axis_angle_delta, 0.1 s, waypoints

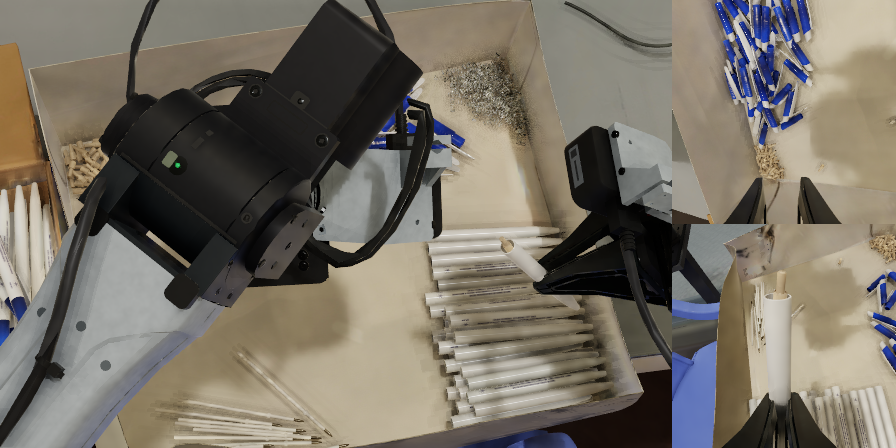R 264 -197 176, 1 85 -53, 96 -15 -23, 8. L 353 -35 185, 35 -7 -93, -92 14 -36, 19. Camera 122 -28 856, 29 -6 -96, -20 -98 0

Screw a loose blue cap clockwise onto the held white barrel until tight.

right position: -0.3 -0.2 -0.3; rotation: -0.20 0.88 0.43 1.4; gripper: 0.0
left position: 1.6 -4.4 -3.2; rotation: -0.78 0.57 0.24 33.0; gripper: 1.9
